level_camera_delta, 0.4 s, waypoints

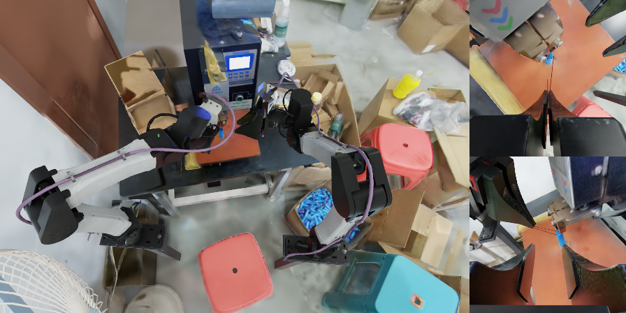R 24 667 453, -99 6 12, 14 27 95, 38. L -69 693 419, 39 63 68, 87 1 -50, 1. Camera 861, 1 89 46, 100 -1 0

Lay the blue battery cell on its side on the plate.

R493537493523534490499 L501493501501500499499
